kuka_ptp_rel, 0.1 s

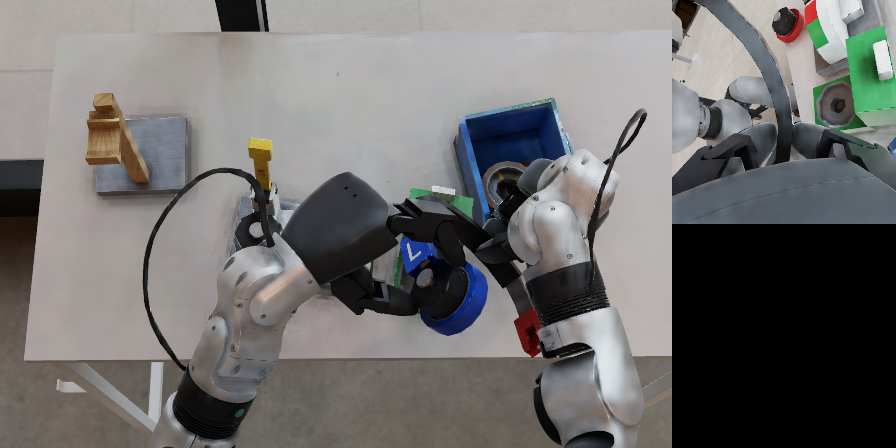R joints -60 -32 28 39 -40 55 74, 330 -155 128, -41 71 -57, 69 -17 -71, 9, tips -23 79 126, -23 96 123, -56 47 56. L joints -39 -1 -16 -11 33 10 -39, 264 -83 262, -30 -73 -62, 56 -66 51, 42, tips 12 52 126, 11 102 132, 44 34 51. Camera 39 1 1029, 34 -1 -94, -3 -100 0

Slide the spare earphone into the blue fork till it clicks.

R: GRIP(0.0)
L: PTP_REL {A1 -0.26, A2 0.27, A3 0.28, A4 1.57, A5 -0.41, A6 -1.26, A7 0.64}
L: GRIP(23.6)
